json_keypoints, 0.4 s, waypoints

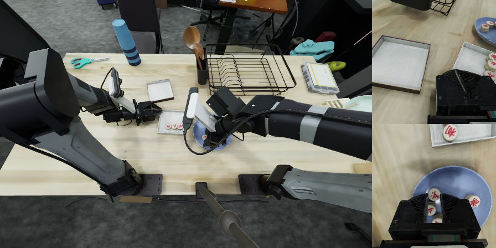R 180 -23 33, 6 32 -95, 98 -17 0, 24. L 308 178 31, 31 -90 -30, -92 -36 12, 0. Camera 21 65 525, 40 -1 -92, 0 -100 2
{"right": {"points": [173.0, -61.4, 146.5, 158.7, -19.6, 32.8, 201.6, -27.2, 32.9]}, "left": {"points": [270.5, 286.0, 67.0, 298.7, 174.3, 31.8, 317.2, 181.6, 29.4]}}

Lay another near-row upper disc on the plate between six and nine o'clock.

{"right": {"points": [173.0, -60.7, 140.3, 160.0, -21.5, 26.1, 196.3, -28.0, 25.7]}, "left": {"points": [267.1, 286.2, 63.9, 294.6, 175.2, 26.2, 313.0, 182.5, 23.5]}}
